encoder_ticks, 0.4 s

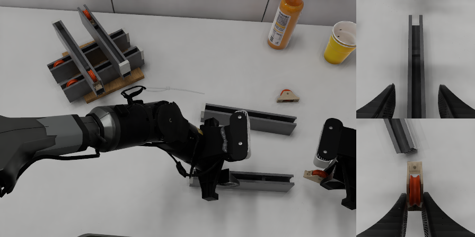R joints -6 91 -47 16 54 -86, 246 -279 85, -2 25 -97, 95 -31 -10, 13. L joints -49 114 -72 -49 30 79, 245 -101 85, 1 -62 -79, -100 -3 2, 42. Camera 25 -23 687, 47 5 -88, 10 -100 0
1975,3083,1517,2224,2667,1068,13,1489,3344,1234,1490,2384,2945,42

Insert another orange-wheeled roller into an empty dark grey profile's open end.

1987,3129,1560,2245,2579,1047,0,1491,3365,1251,1434,2361,3007,42
